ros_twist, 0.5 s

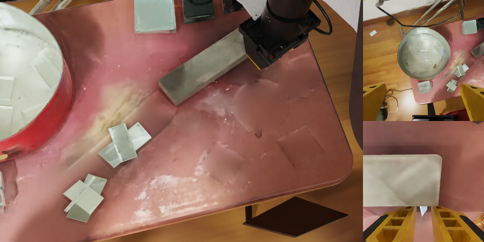R 419 -141 13, 4 3 -100, 60 -80 0, 17. L 274 271 308, 47 0 -88, 0 -100 0, 94. Camera 0 0 701, 40 -1 -91, 0 -100 1

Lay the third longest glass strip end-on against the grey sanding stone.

right_twist: {linear: {x: -0.031, y: 0.065, z: 0.139}, angular: {x: 0.04, y: -0.09, z: -0.27}}
right_gripper: {position: 0.013}
left_twist: {linear: {x: 0.000, y: 0.000, z: 0.000}, angular: {x: 0.00, y: 0.00, z: 0.00}}
left_gripper: {position: 0.094}
